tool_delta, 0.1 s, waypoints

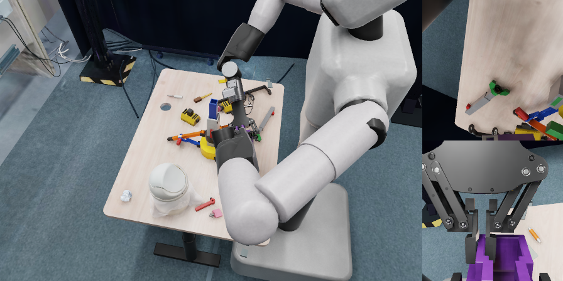R 119 927 692, 17 40 -90, -93 37 -1, 68. L 119 884 677, 28 70 65, -93 38 -1, 6. Camera 1121, 0 80 60, 100 0 0

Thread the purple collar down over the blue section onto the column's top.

R502499505501500500473 L500500500500500500494
